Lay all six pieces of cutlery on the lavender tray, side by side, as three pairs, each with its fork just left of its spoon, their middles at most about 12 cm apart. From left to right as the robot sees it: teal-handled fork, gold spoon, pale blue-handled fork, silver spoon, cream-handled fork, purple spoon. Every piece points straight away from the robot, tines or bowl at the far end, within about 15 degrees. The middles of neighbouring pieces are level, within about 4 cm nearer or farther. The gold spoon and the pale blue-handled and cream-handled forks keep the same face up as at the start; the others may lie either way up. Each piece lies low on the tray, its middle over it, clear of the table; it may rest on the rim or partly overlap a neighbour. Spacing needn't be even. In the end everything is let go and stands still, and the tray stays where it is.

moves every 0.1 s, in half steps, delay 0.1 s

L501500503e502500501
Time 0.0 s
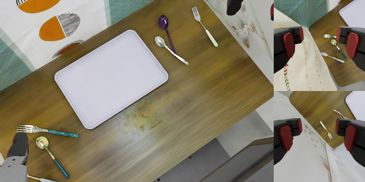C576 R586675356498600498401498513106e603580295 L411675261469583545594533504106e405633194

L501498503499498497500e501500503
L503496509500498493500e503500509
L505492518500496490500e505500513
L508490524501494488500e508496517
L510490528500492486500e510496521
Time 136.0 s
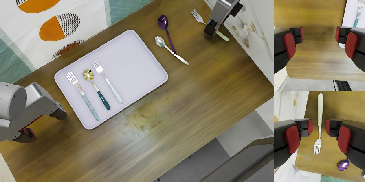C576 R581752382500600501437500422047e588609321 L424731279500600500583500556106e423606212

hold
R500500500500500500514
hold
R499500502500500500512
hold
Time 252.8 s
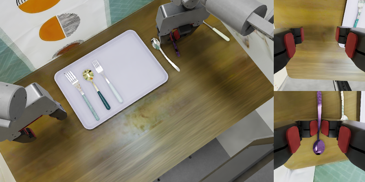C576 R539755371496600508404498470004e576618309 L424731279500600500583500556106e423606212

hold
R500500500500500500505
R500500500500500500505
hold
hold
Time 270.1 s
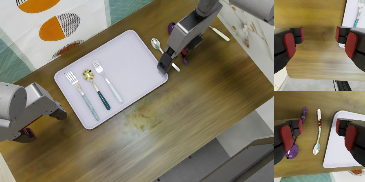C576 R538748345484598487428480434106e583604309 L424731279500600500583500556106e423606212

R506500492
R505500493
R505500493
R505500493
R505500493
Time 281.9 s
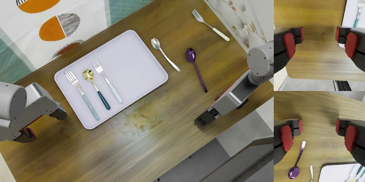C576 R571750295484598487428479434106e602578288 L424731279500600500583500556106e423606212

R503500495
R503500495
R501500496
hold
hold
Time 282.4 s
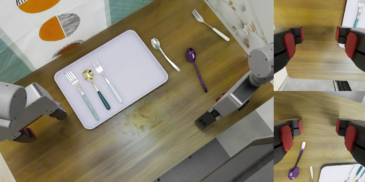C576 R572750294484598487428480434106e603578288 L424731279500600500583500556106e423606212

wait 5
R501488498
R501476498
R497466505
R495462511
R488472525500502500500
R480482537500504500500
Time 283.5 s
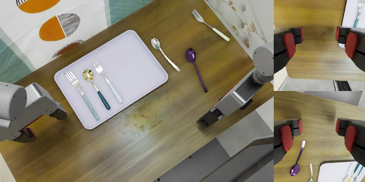C576 R572744294484598486427479435106e606576283 L424731279500600500583500556106e423606212

R467482562500508500500
R459482581499512502500
R452484595501514503500
R451486597502514501500e470524540
R451490597500514500500e465530544
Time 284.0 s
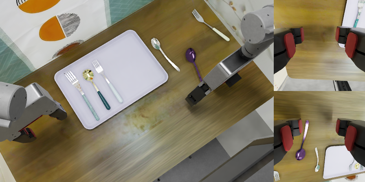C576 R562739313482598488421478443106e603578290 L424731279500600500583500556106e423606212

R451494597499514502500
R451500597499514502500
R451504597497514501500
R451508597497514501500
R454512597499514502500e462560552
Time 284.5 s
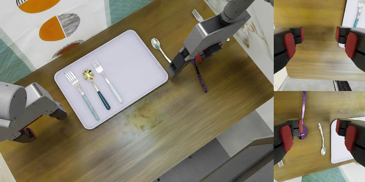C576 R548738339479597489414477454106e596588304 L424731279500600500583500556106e423606212

R460514584500512500500e465558541
R463514569500510500500
R475514548499506502500
R484514535499504502500
R492506519e488520507
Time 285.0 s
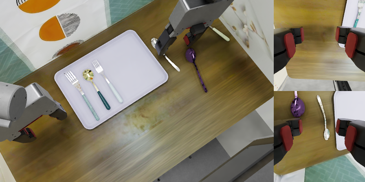C576 R538741358477597491411476462106e590600315 L424731279500600500583500556106e423606212

R498502506e491510496
hold
hold
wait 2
R495510504
R490520508501498498500
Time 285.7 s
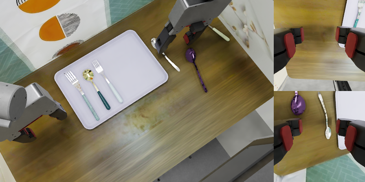C576 R538742359477597491410475463106e589603316 L424731279500600500583500556106e423606212

R492516504
R497518501
R500524500
R500520500
R500512500
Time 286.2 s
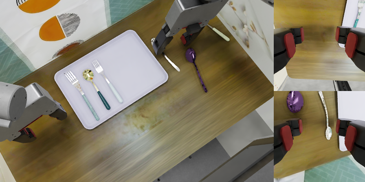C576 R536747360478597491411476462106e587606318 L424731279500600500583500556106e423606212

R500508500
R500506500
R502504497
R502502494
R503500488
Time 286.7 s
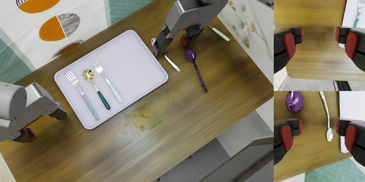C576 R537749360478597491411476462106e587606318 L424731279500600500583500556106e423606212

R504498481
R504498476
R504500473
R503500485
R504498483
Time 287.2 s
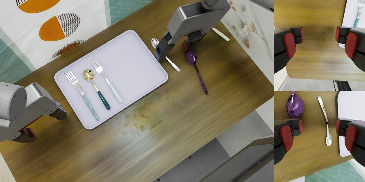C576 R538749354478597491410476462106e586603314 L424731279500600500583500556106e423606212

R504500476
R504500483
R502500482
R504500476
R504500483
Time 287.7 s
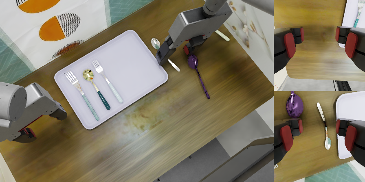C576 R539749350478597491410476462106e587601311 L424731279500600500583500556106e423606212

R503498485
R505498482e510482492
R504500483e512484496
R502500482
R504500483
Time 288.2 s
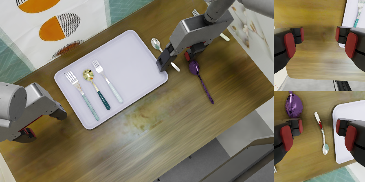C576 R540749344478597491411476462106e587598308 L424731279500600500583500556106e423606212

R504498483
R502498489
R501500491
R501500488
R502500487
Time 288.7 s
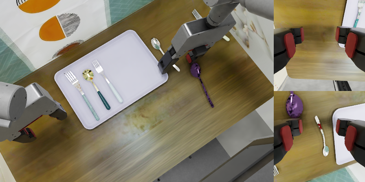C576 R541749341478597491410476462106e588596306 L424731279500600500583500556106e423606212

R502500489
R501500491e509490501
R501500491e511490502
R503500492
R502500494
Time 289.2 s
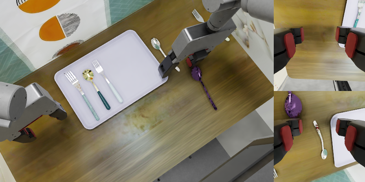C576 R542749338478597491411476462106e589594305 L424731279500600500583500556106e423606212

R502500494
R501498496
R501498496
R501500496
R501500496
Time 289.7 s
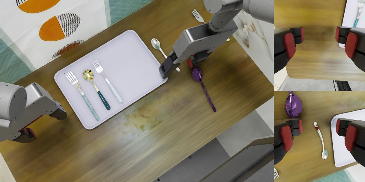C576 R542749337478597491410476462106e589594305 L424731279500600500583500556106e423606212

R501500496
R501500496
R501500496
R501500496
R501500496
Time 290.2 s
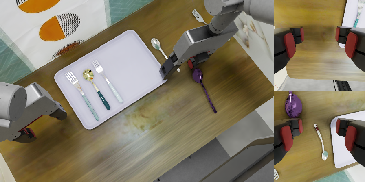C576 R543749335478597491410476462106e589593304 L424731279500600500583500556106e423606212

R501498496
R501500496
R501500496
hold
hold
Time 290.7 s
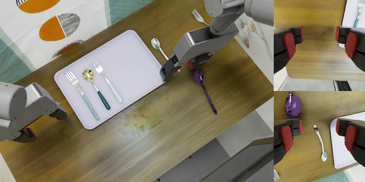C576 R543749334478597491410476462106e590593303 L424731279500600500583500556106e423606212

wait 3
R499488504
R498476511
R499466509
R499458504
R512474486
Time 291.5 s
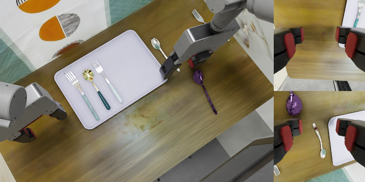C576 R542744335478597491411476462106e591591301 L424731279500600500583500556106e423606212

R525494471
R545500448
R557500427500502500500
R556498429
R551498436e543464469
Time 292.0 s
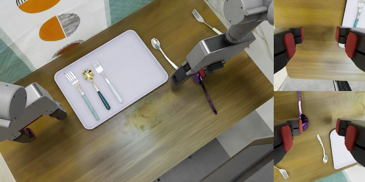C576 R553742323478597491410476463106e596584294 L424731279500600500583500556106e423606212

R537498457e537472484
R525498471502502501500
R512498486
R502498497
hold
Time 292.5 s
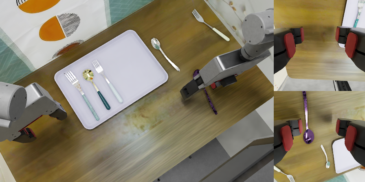C576 R560742314478597492410477463106e602578288 L424731279500600500583500556106e423606212

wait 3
R499512504
R497522508
R498518506
R499518504
R500524500
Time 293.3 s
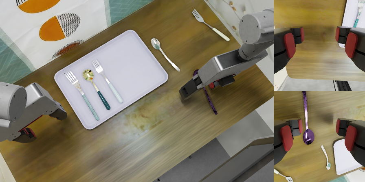C576 R560745315478597492410477463106e601580291 L424731279500600500583500556106e423606212

R501520498e498506528
R500514500e503504524
R500510500
R500506500
R497502498
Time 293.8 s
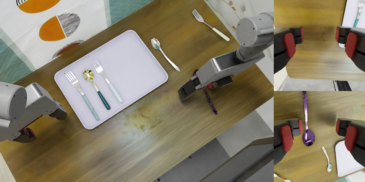C576 R559749315478597492410476463106e600581296 L424731279500600500583500556106e423606212

R493500495
R488500492
R483500489
R480500486499498502500
R478498483e499500502
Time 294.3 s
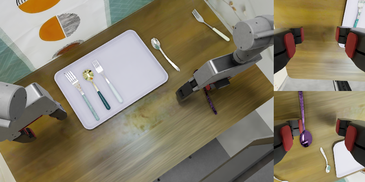C576 R557749314477597492410476463106e599582295 L424731279500600500583500556106e423606212

R482498488
R482500488499500502500
R479500485
R478500483499498502500
R477500484
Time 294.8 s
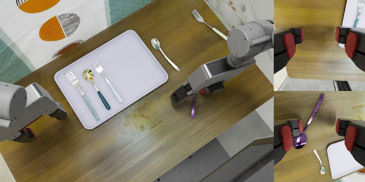C576 R551749310476597491411474463106e598582294 L424731279500600500583500556106e423606212

R477500484499500502500
R478498483
R478498483499498502500
R478500483e498500503
R477500484501500503500e499500504
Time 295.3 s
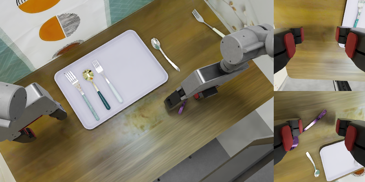C576 R545748305475596490411473462106e596583291 L424731279500600500583500556106e423606212

R479500485499500504500
R479500485
R480498486
R487498491
R488500492499498502500
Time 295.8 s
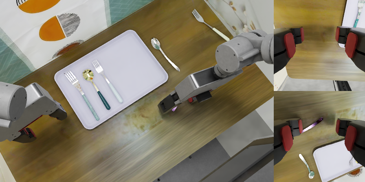C576 R540748302473596489412471462106e595583291 L424731279500600500583500556106e423606212

R485500490
R486498488498500503500
R488498489
R488500492
R490500493
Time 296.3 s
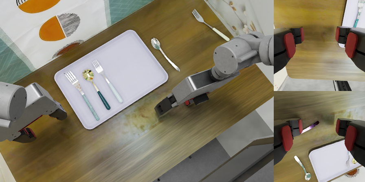C576 R536748299471595488413469462106e595584291 L424731279500600500583500556106e423606212

R490500493499498502500
R490500493e503500509
R493500493
R493498495
R495500497501500503500
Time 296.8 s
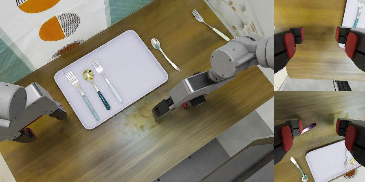C576 R534748297471595487413468462106e594584291 L424731279500600500583500556106e423606212

R495500497
R492498497
R495498497
R495500497
hold
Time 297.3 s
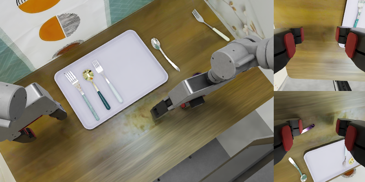C576 R533748297469594488414467462106e594584292 L424731279500600500583500556106e423606212

R497500498
R497500498
R498500496499500502500e502500508
R497500498e502500511
R495498497
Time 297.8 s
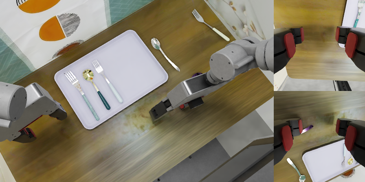C576 R532748296469594487414466461106e594584291 L424731279500600500583500556106e423606212

R495500497
R497500498
R497500498
R497500498
hold
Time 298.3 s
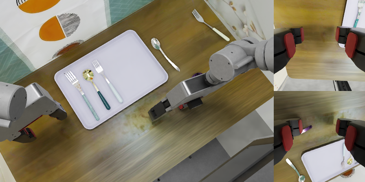C576 R531748295469594487414466462106e594584291 L424731279500600500583500556106e423606212

hold
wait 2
R502486497
R503472495
R502460497
R502454497
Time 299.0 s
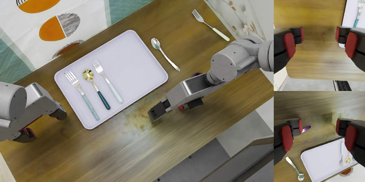C576 R531744295469594487414466462106e596582289 L424731279500600500583500556106e423606212

R510474514500498500500
R519494530500496500500
R536502554502494497500
R548502569502492494500
R556504582502490494500
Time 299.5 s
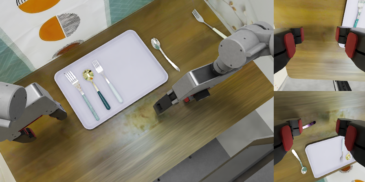C576 R536739302471595487415468458106e600580291 L424731279500600500583500556106e423606212

R556504584503488495500e501510534
R558504585503490495500e493514524
R555502583502490494500
R551504571502492494500
R544504564503492495500
